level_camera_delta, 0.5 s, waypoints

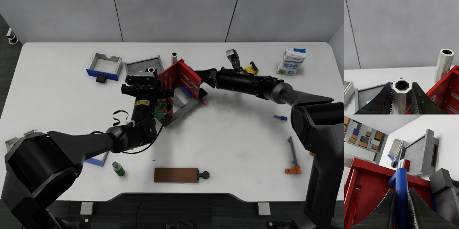R 80 730 488, -90 24 37, 37 87 33, 13. L -62 659 445, 8 26 96, 100 0 -8, 18. Camera 840, 0 90 43, 100 0 0

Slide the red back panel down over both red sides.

R501500500500500501487 L498507500498499501482
